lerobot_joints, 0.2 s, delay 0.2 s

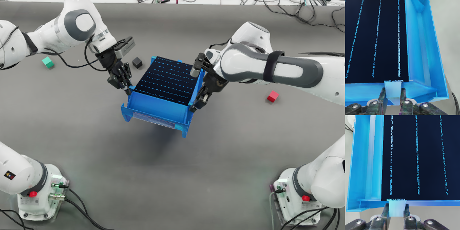R joints 50 -11 -2 -139 45 126 -48, 231 -84 279, -36 47 -81, 84 -22 -50, 18. L joints -29 -1 0 -127 -42 103 85, 295 156 281, -54 -44 -72, -84 23 50, 18. Camera -188 -18 1174, 40 1 -92, 2 -100 0
{"right_j1.pos": 49.6, "right_j2.pos": -11.2, "right_j3.pos": -2.4, "right_j4.pos": -138.8, "right_j5.pos": 44.5, "right_j6.pos": 125.6, "right_j7.pos": -48.0, "right_grip.pos": 21, "left_j1.pos": -29.3, "left_j2.pos": -1.1, "left_j3.pos": -0.5, "left_j4.pos": -127.3, "left_j5.pos": -42.2, "left_j6.pos": 102.6, "left_j7.pos": 84.5, "left_grip.pos": 22}

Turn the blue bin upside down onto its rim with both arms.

{"right_j1.pos": 52.2, "right_j2.pos": -12.4, "right_j3.pos": 6.7, "right_j4.pos": -147.3, "right_j5.pos": 38.6, "right_j6.pos": 146.5, "right_j7.pos": -41.1, "right_grip.pos": 0, "left_j1.pos": -31.3, "left_j2.pos": -9.3, "left_j3.pos": -2.6, "left_j4.pos": -142.7, "left_j5.pos": -46.4, "left_j6.pos": 121.5, "left_j7.pos": 96.8, "left_grip.pos": 0}
